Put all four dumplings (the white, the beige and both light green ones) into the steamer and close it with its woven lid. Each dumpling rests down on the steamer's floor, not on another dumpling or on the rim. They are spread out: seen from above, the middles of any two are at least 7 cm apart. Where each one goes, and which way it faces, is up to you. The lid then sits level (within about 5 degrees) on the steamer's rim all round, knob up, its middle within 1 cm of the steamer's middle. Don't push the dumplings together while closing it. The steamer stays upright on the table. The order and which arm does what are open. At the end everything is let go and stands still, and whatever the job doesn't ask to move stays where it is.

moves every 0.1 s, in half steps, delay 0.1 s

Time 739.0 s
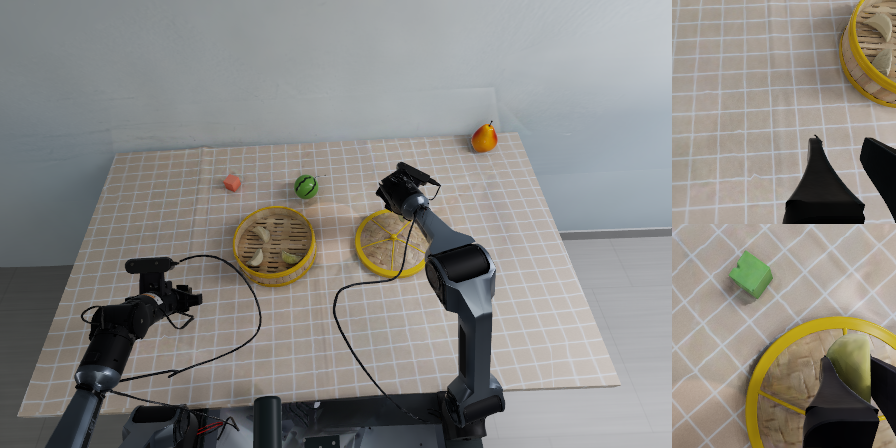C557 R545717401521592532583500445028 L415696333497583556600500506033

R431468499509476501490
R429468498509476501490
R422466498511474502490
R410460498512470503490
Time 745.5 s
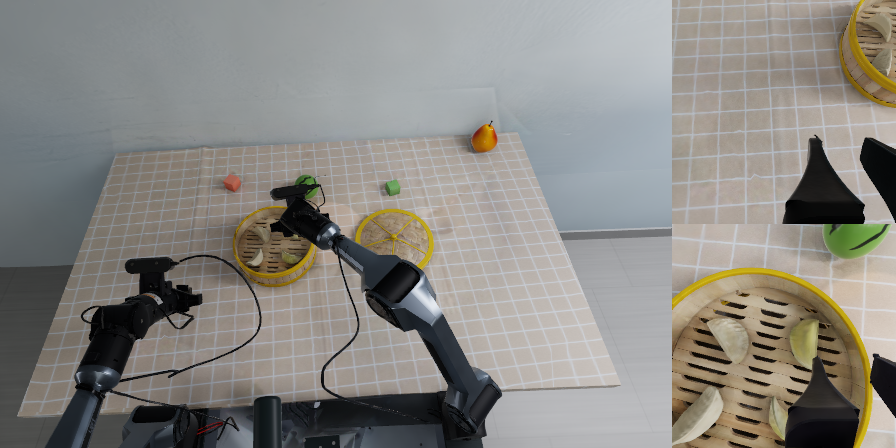C557 R478714389491589544597498523040 L415696333497583556600500506033

R579484493499488504500
R582488492501490506500
R559490494502492504500
R558494496502494504500
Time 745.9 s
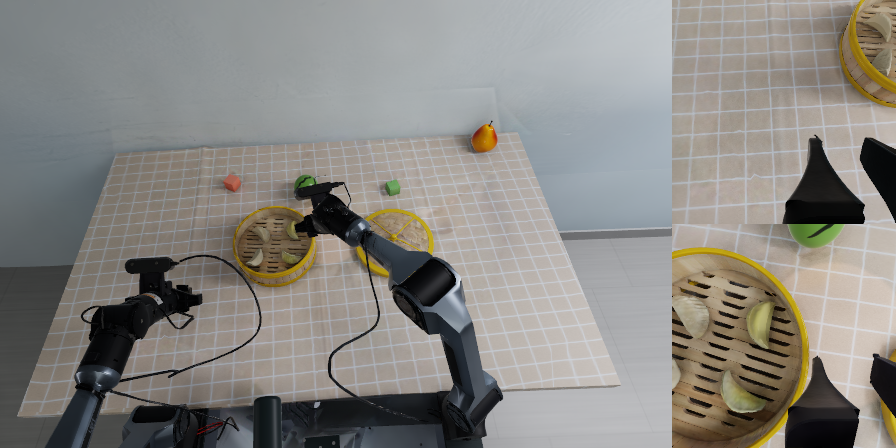C557 R492712387488590542596499528040 L415696333497583556600500506033

R565498496502496504500
R577502494502496504500
R560500497
R562500498
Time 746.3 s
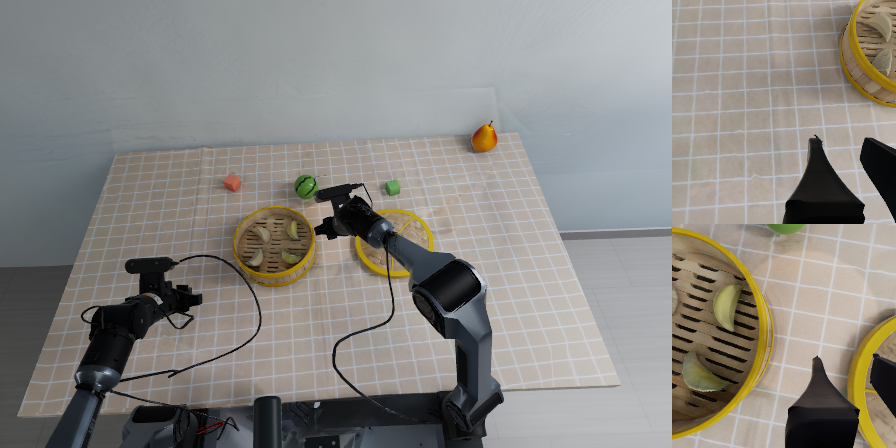C557 R503713386487590542595499531040 L415696333497583556600500506033

R567500497504500505500
R577502494504500505500
R562502498504502505500
R562502498505502503500
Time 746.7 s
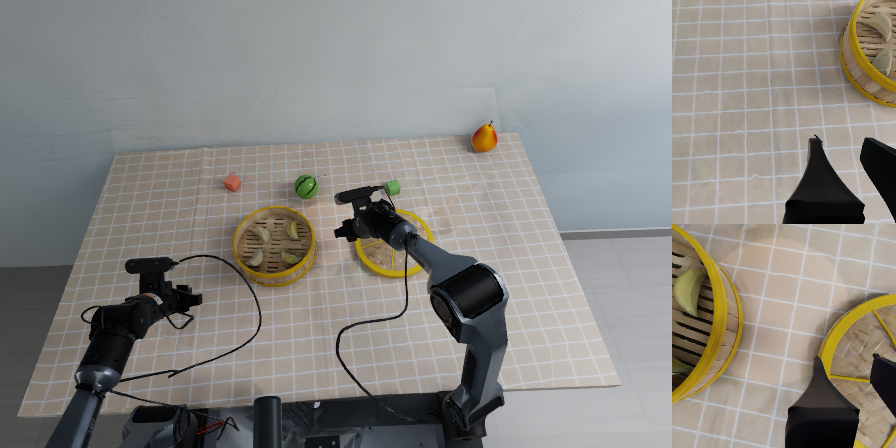C557 R515714385486590542595500531040 L415696333497583556600500506033

R567502497506504502500
R575502495506504502500
R562500498505504503500
R552500498505504503500
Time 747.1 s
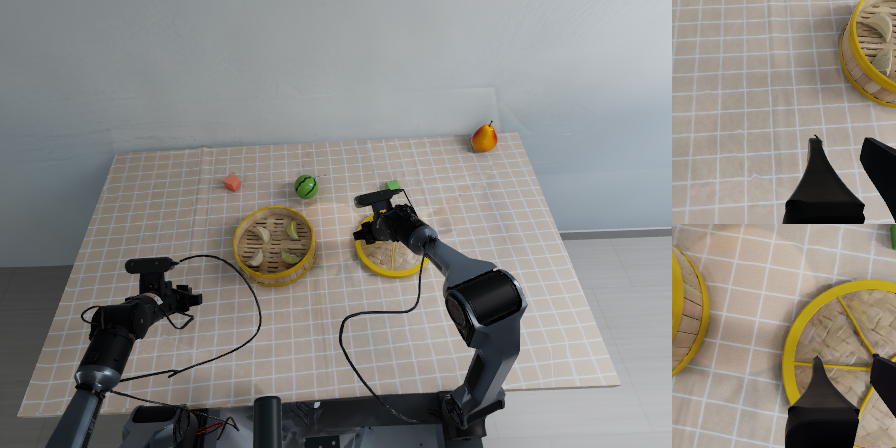C557 R527715384487589543596499530040 L415696333497583556600500506034

R544500498507504504500
R543500497506504502500
R537500498506504502500
R529498500506504502500
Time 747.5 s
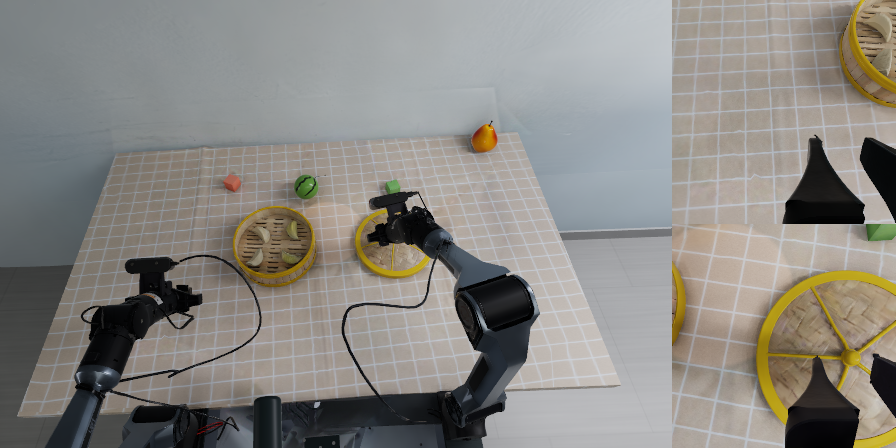C557 R534715384488589545596499528040 L415696333497583556600500506034

R523498501505504503500
R519498501
R519498501
R517498499504502501500
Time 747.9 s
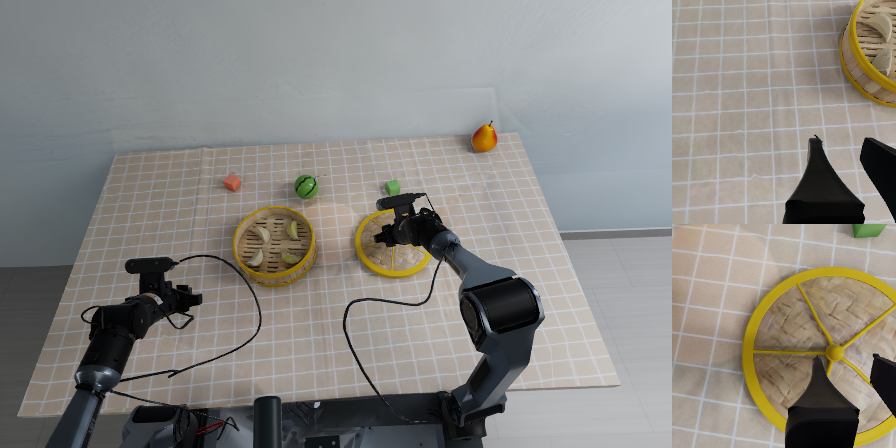C557 R538716383488588546596499527040 L415696333497583556600500506034

R518498498
R514496500
R509496501
R503496502
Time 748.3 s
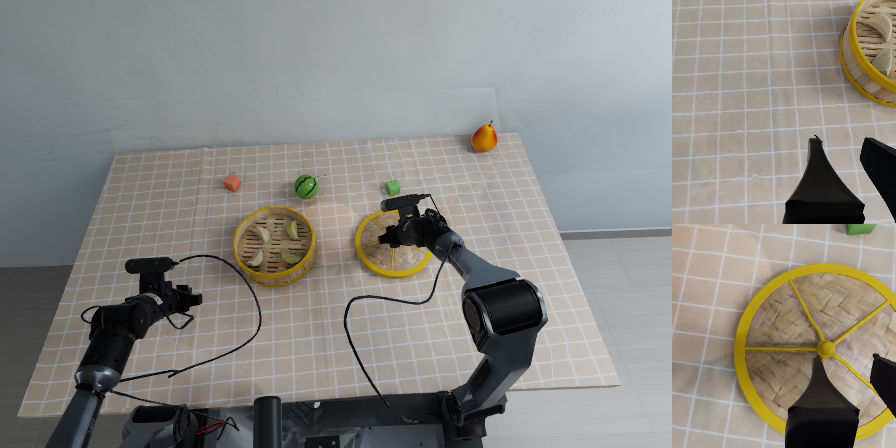C557 R541716383489588546596499527040 L415696333497583556600500506034

R502496501
R502496501
R502496501
R502496501
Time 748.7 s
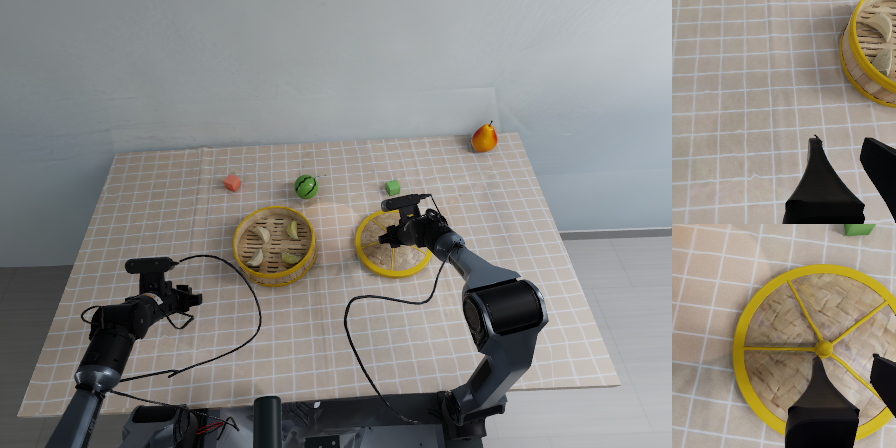C557 R541716383489588546596498527040 L415696333497583556600500506034

hold
hold
hold
hold
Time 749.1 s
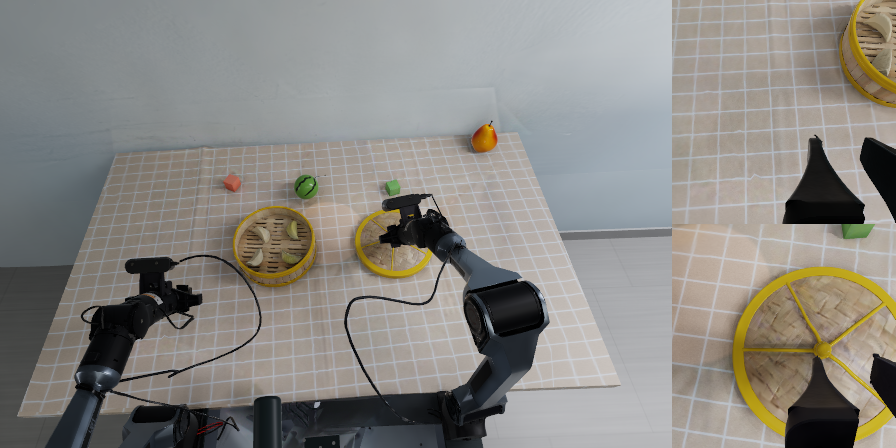C557 R541715383488587547597499526040 L415696333497583556600500506034

R494516506
R486528510499502502500
R486532510
R489534509
R491530511
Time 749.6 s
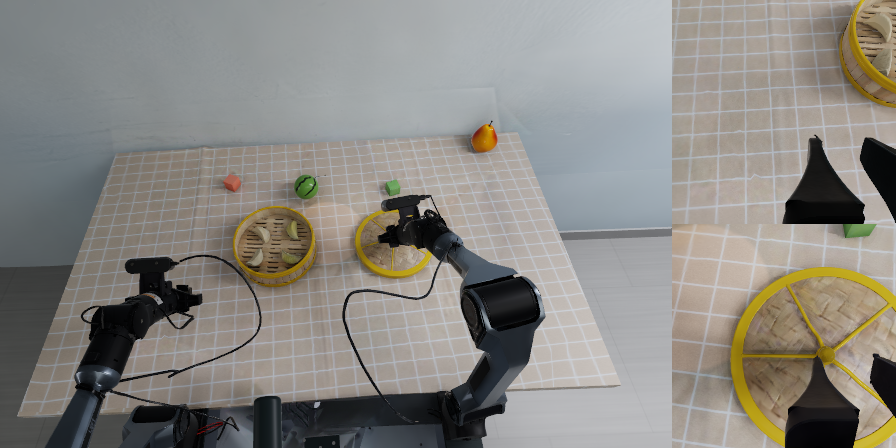C557 R540718385488587548597500525040 L415696333497583556600500506034

R491528511
R491524511
R489522512
R491520513
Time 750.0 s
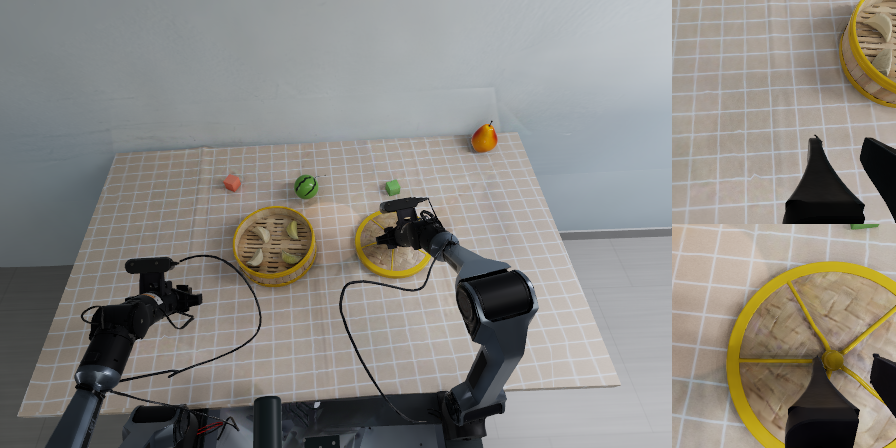C557 R540722386488587547597500524040 L415696333497583556600500506034

R491518513
R491514513
R493508510
R493504507
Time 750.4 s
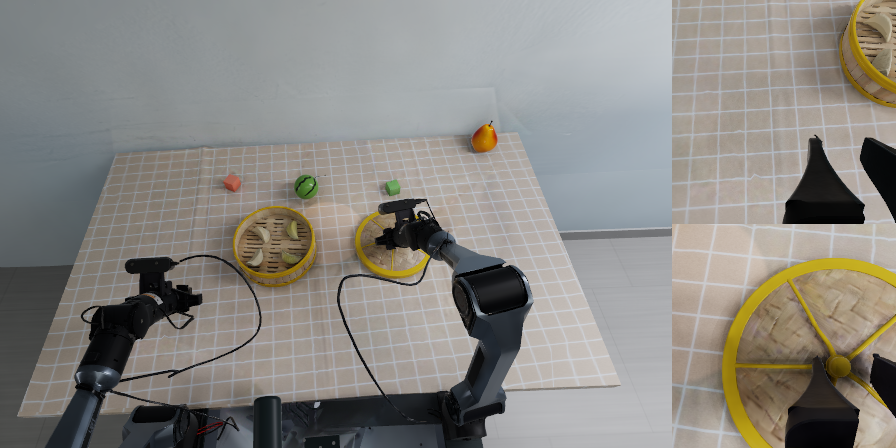C557 R539725387488588547597500524040 L415696333497583556600500506034

R493502507
R494502506
R494502506
R495502504
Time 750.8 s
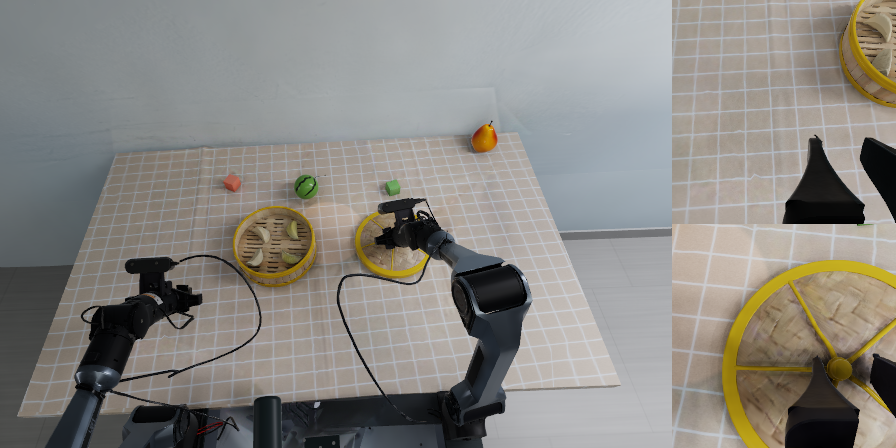C557 R539725387488587547597500524040 L415696333497583556600500506034

R498502503
hold
hold
hold
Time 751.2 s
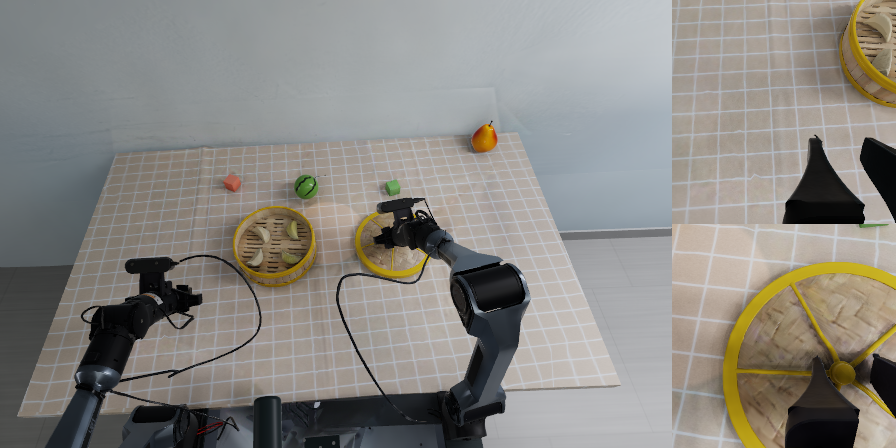C557 R539725388488587547597500525040 L415696333497583556600500506034

R500500500500500500460
R501500498500500500460
R501500498500500500474
R501502498500500500483
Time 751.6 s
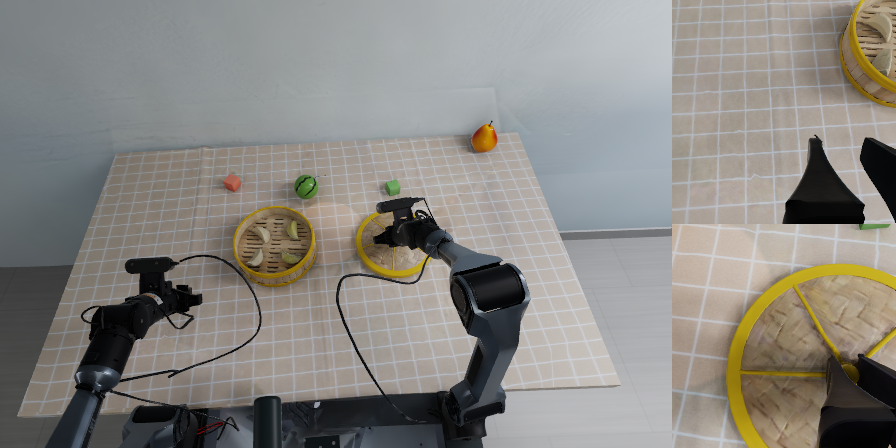C557 R538725388488587547597500525017 L415696333497583556600500506034

R501502498500500500483
R501502498500500500483
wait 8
R499474497
R499446497
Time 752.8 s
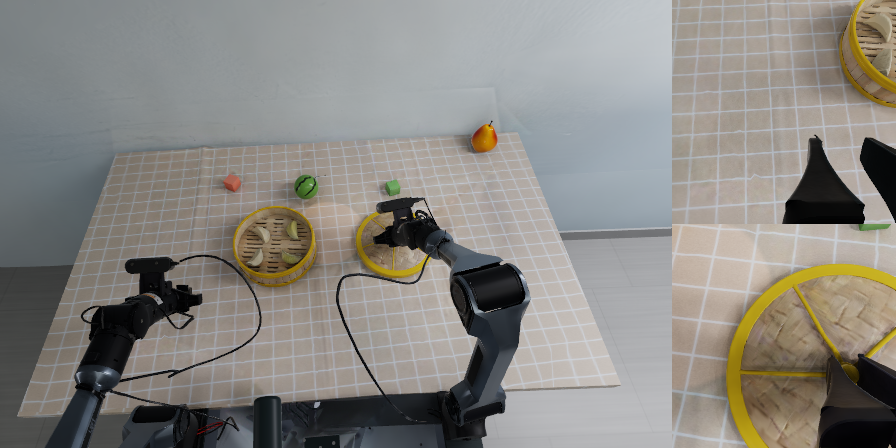C557 R538725388488587548597500525017 L415696333497583556600500506034

R482412495500496500490
R460382502504490501490
R426376503508482503490
R403388500508476503490
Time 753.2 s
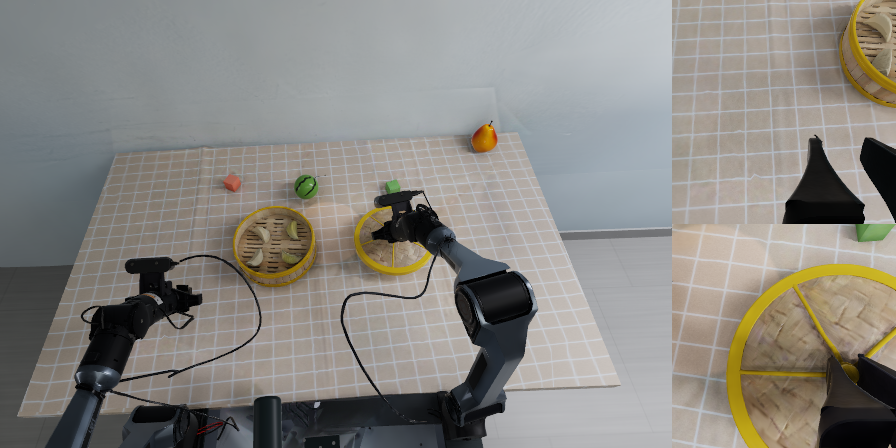C557 R535715386488588545596499528017 L415696333497583556600500506034

R398416497505476503490
R404436496503478502490
R410448495503478502490
R410462495503480502490
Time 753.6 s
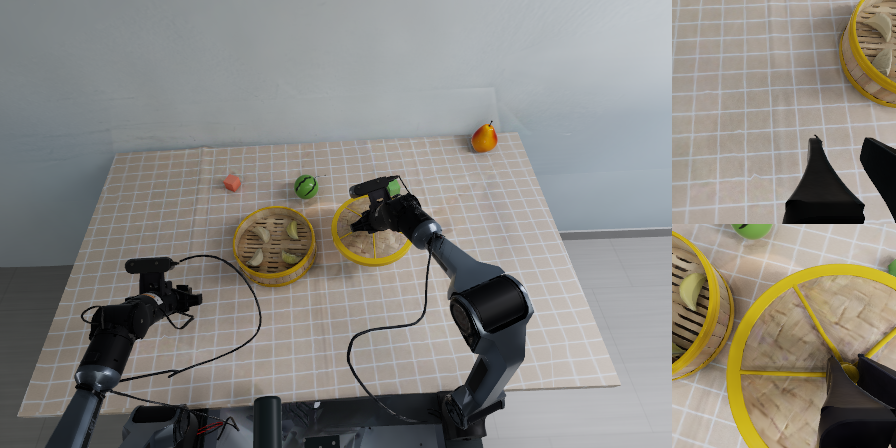C557 R520703386481587545592499540017 L415696333497583556600500506034

R408468496503480502490
R407470495503480502490
R406470497503480502490
R407470495503482502490
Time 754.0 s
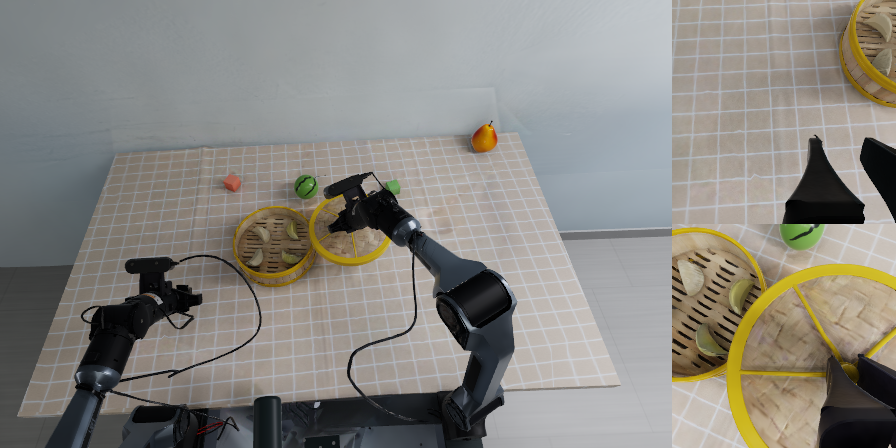C557 R505701384476587543586499550017 L415696333497583556600500506034

R407472495504482505490
R407472495504482505490
R407472495502482504490
R405472494503482502490
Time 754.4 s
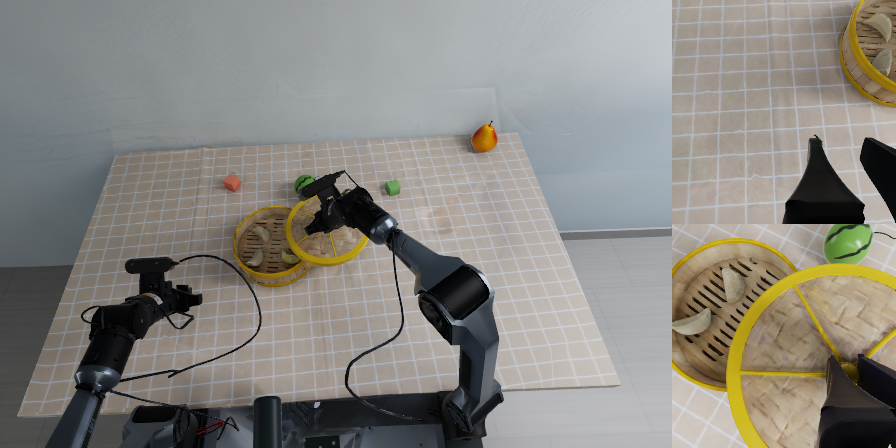C557 R490700383471587540581499559017 L415696333497583556600500506034

R405474491503482502490
R405476491503484502490
R406476493502484504490
R412480494502486504490
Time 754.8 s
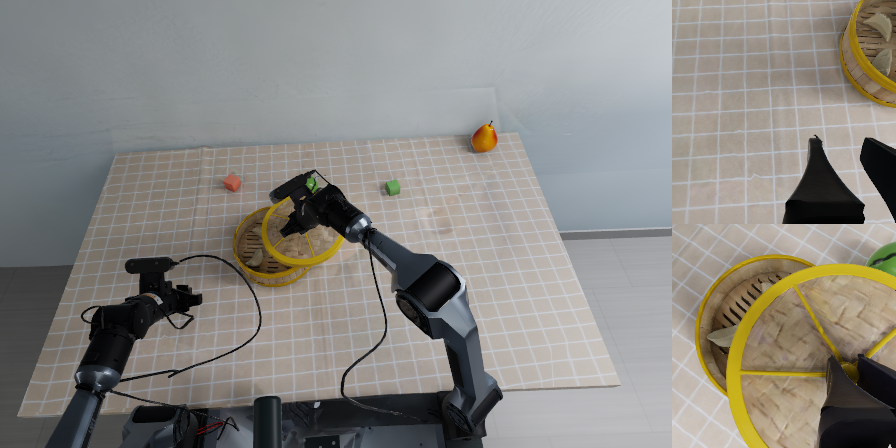C557 R475699382468587537575499566017 L415696333497583556600500506034

R422484494502488504490
R435486493503490502490
R445486492503492502490
R456482494502494504490
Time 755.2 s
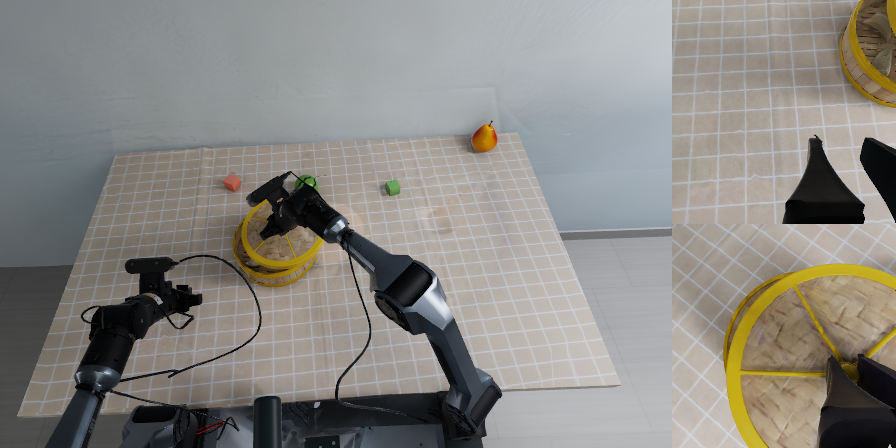C557 R463701381466587535570499571017 L415696333497583556600500506034

R466484497502494504490
R474486499
R478488500
R481486499502498501490
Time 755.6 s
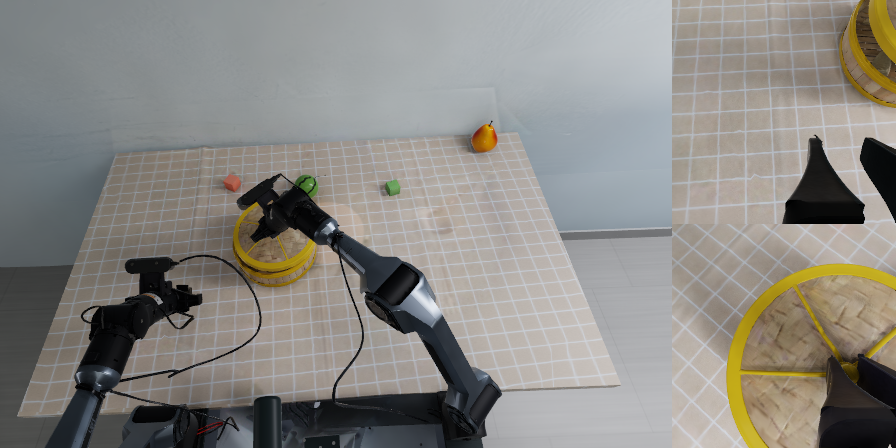C557 R458703381465587534569499573017 L415696333497583556600500506034

R485488497
R489488498
R493490500
R494488501
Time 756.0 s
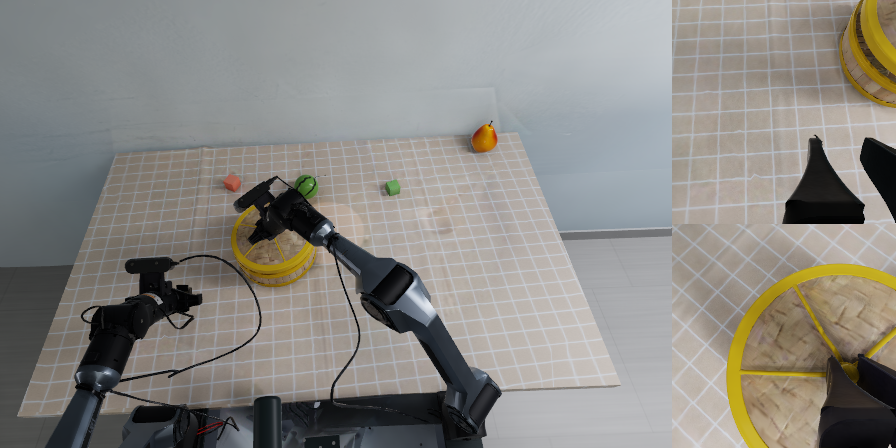C557 R456704380466588533568499573017 L415696333497583556600500506034

R493484503
R493480503
R493478503
R493476503
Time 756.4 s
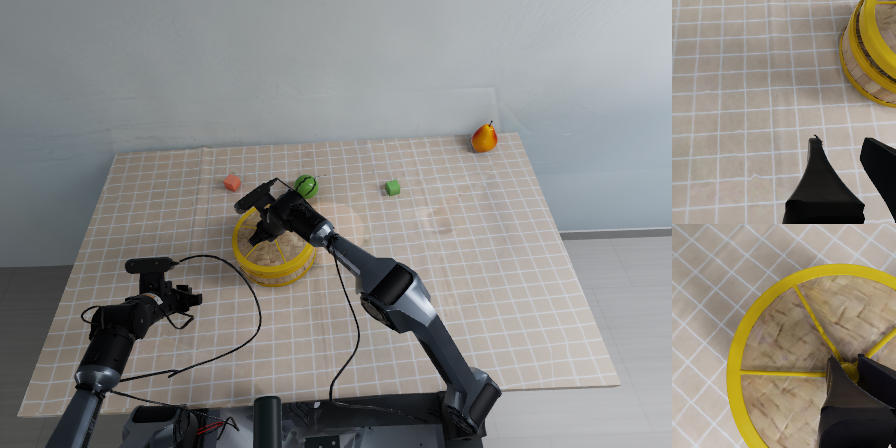C557 R457706380466588532568499573017 L415696333497583556600500506034

R493476503
R493478503
R495480504
R497482505
R498486503
R499490502
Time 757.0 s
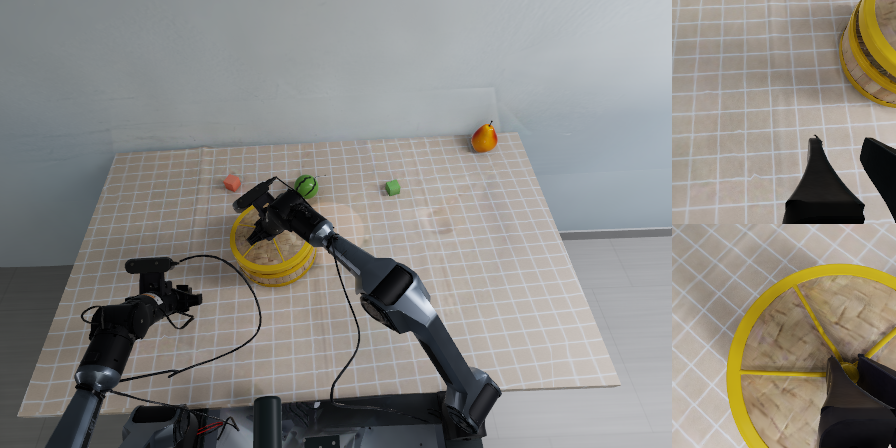C557 R456704380464587533568499574017 L415696333497583556600500506034

R502496501
hold
hold
hold
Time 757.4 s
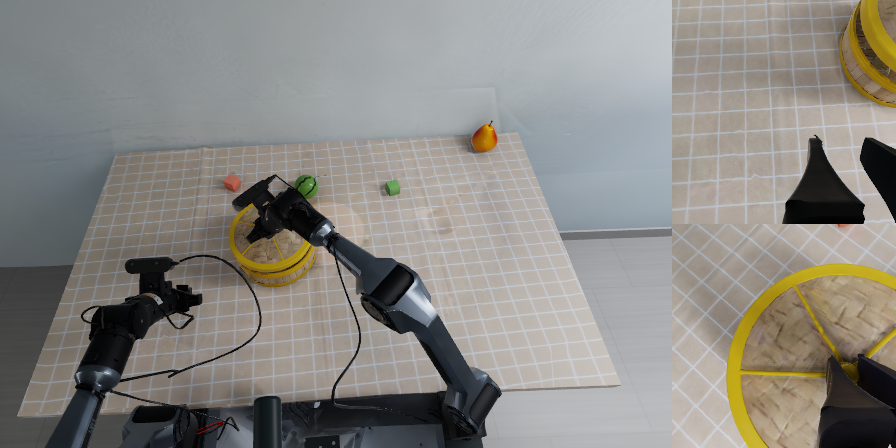C557 R456703380464587534568499573017 L415696333497583556600500506034

hold
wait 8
R500514500
R497524501
R497528501
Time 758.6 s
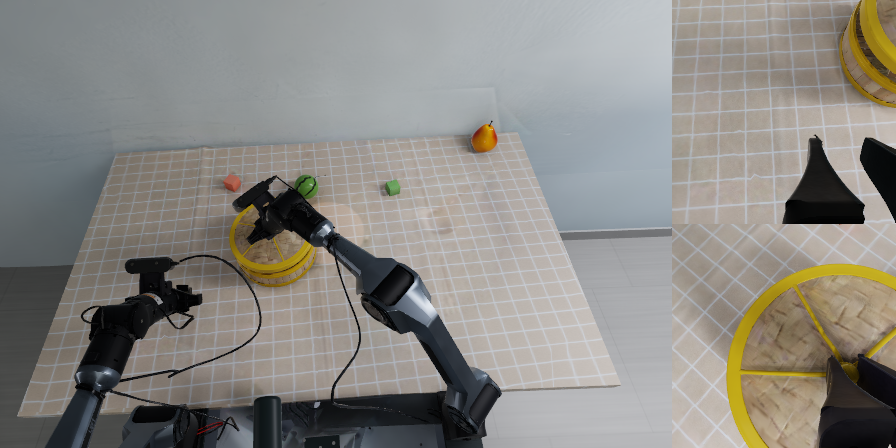C557 R456704380464587534568499573017 L415696333497583556600500506034

R499526502
R499524502
R499520502
R497518501
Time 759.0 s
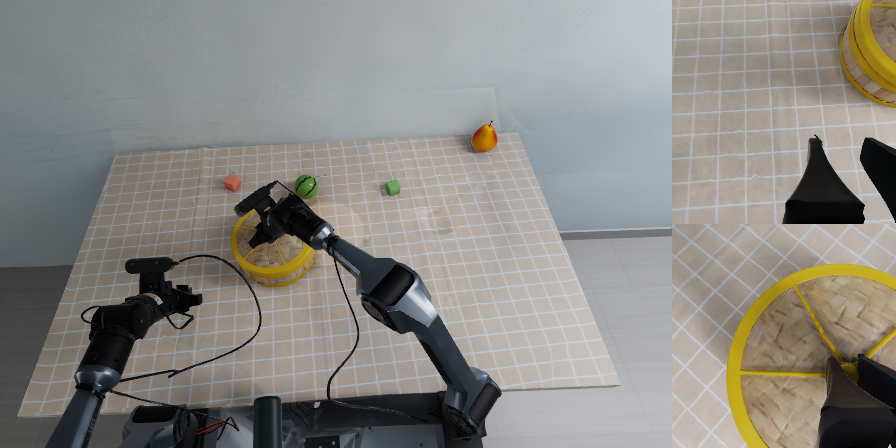C557 R456708380464587534568499574017 L415696333497583556600500506034

R497518501
R499518502
R500514500
R500510500
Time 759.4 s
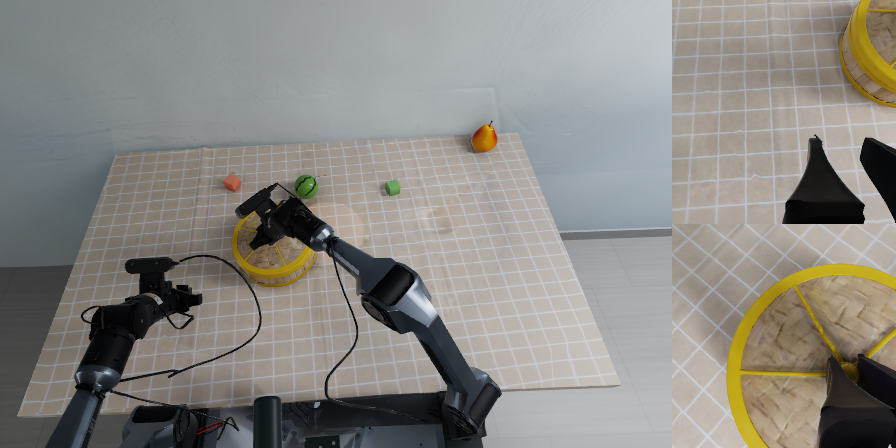C557 R456710380464587534568499574017 L415696333497583556600500506034

R500506500
R500506500
R500508500
R498506499
R500506500
R500506500
R500506500
R500506500
R500506500
R500506500
R500504500
R500504500
R500504500
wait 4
R500502500498498499528
R500502500498498499528
R499502497498498499521
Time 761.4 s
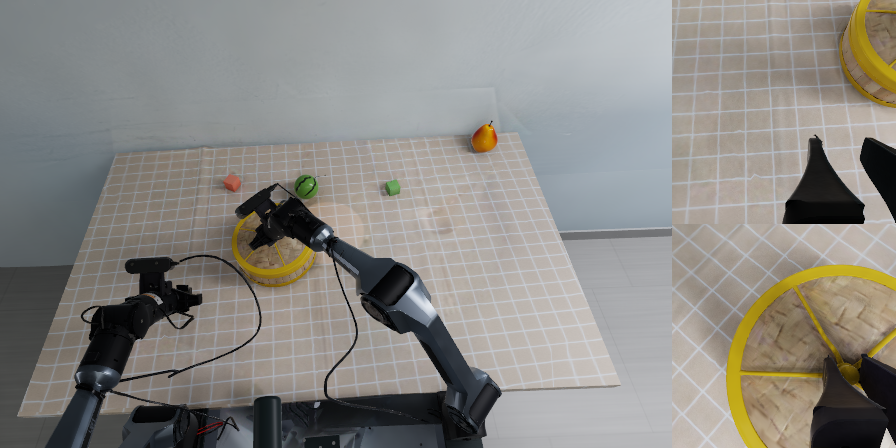C557 R455711381464587534568499573032 L415696333497583556600500506034

R501498496
R501496496
R502496497
R502498497
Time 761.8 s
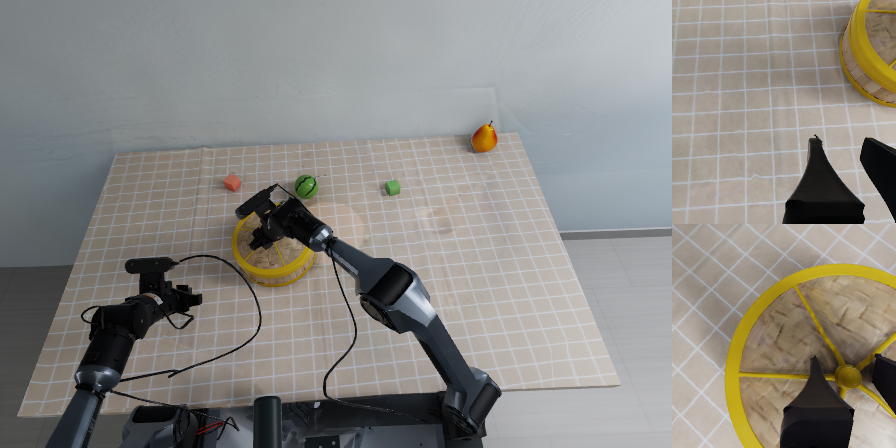C557 R455711381464587534568499574043 L415696333497583556600500506034

R506470492
R511444488
R519400482
R522364481
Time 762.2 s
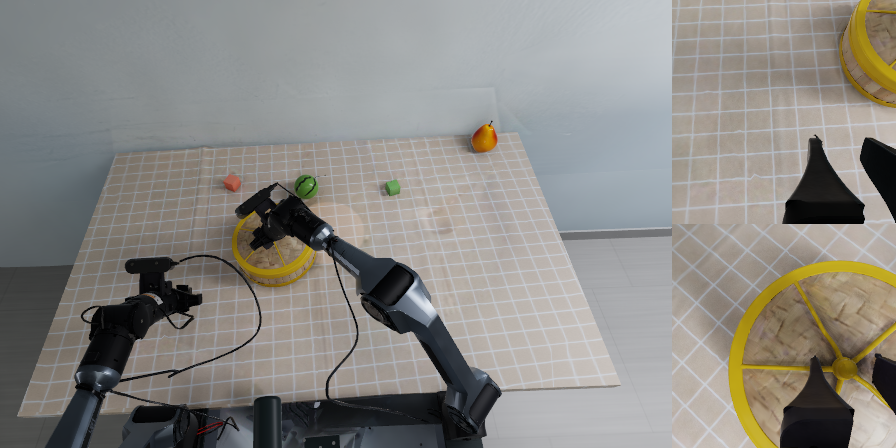C557 R456708379465588533567499574043 L415696333497583556600500506034

R516394487
R510440492
R503482495
hold
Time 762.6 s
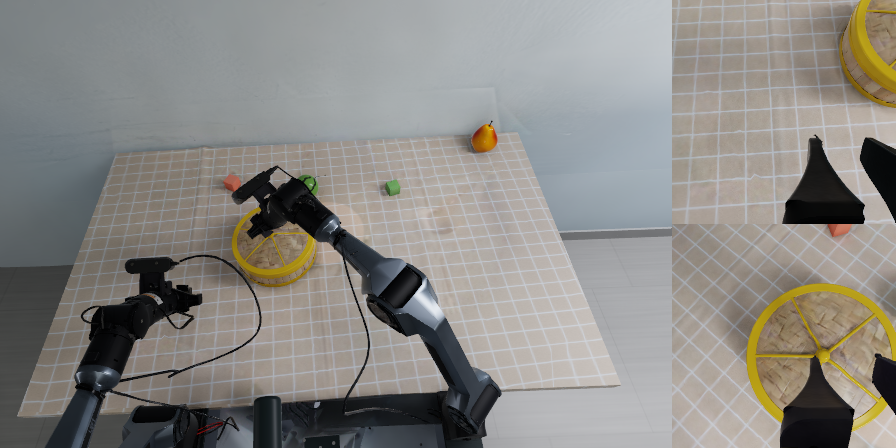C557 R459692378464587534567499574043 L415696333497583556600500506034

hold
hold
hold
hold
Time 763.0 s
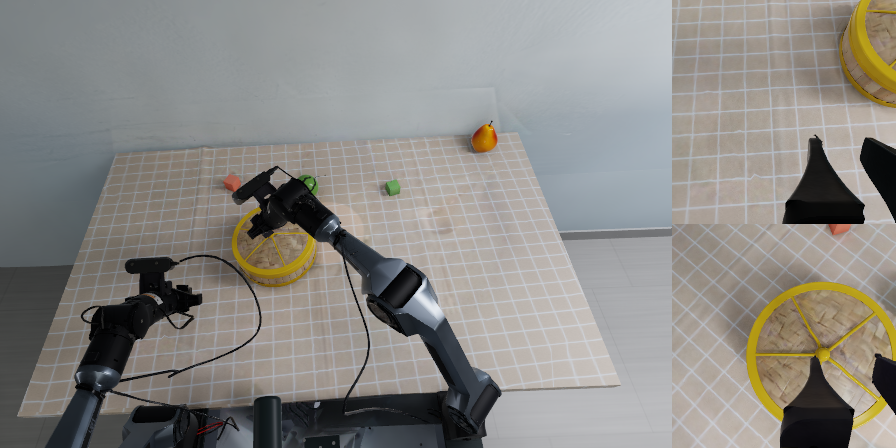C557 R459692377464587534567499574043 L415696333497583556600500506034

hold
hold
hold
hold
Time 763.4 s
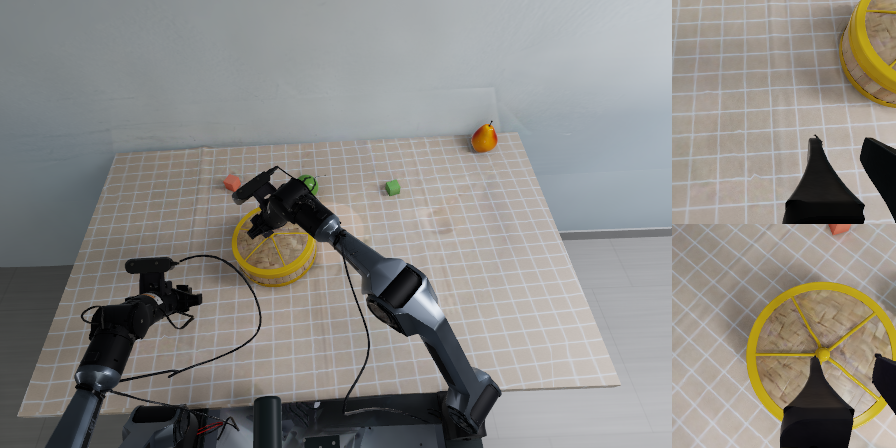C557 R459692377464587534567499574043 L415696333497583556600500506034

hold
hold
hold
hold
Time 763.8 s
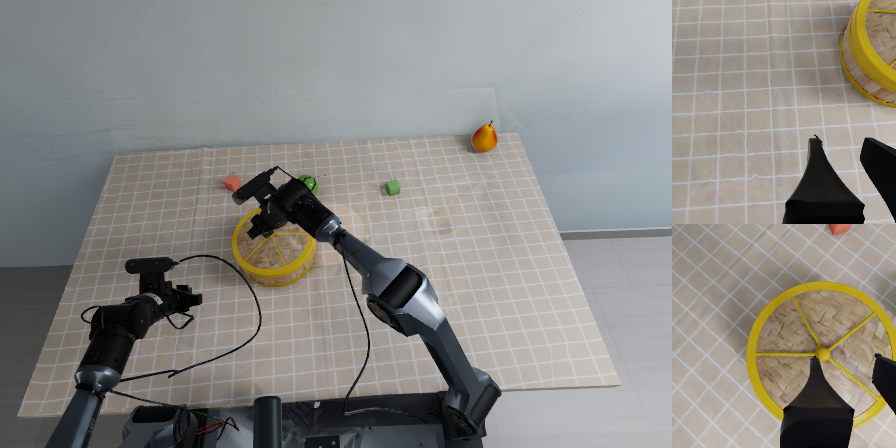C557 R459692377464587533567499574043 L415696333497583556600500506034

done
